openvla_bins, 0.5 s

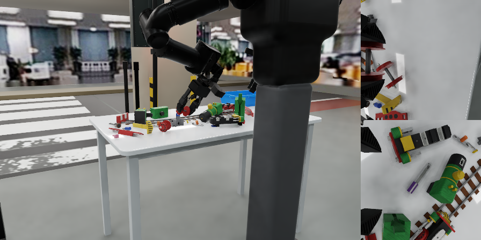R 364 -154 1408, -41 84 34, 16 -30 94, 83. L 19 -36 1225, -50 79 35, -73 -17 -66, 54. Camera 344, 0 -97 -23

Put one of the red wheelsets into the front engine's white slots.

128 128 128 128 128 128 215 150 104 138 90 191 135 32
